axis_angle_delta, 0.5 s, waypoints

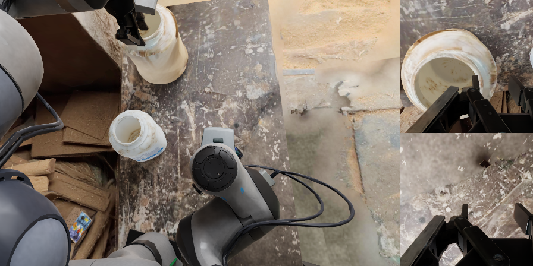R 281 159 101, 9 7 -99, -81 59 -3, 62. L 557 407 261, -2 -5 -100, -99 -12 3, 43. Camera 206 91 861, 21 18 -96, 23 -96 -13

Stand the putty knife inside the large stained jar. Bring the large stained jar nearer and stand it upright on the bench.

right position: -7.2 -6.8 -0.2; rotation: 0.05 0.13 -0.99 27.7; gripper: 6.1
left position: 0.4 1.9 0.8; rotation: 0.92 -0.24 0.30 4.4; gripper: 4.2
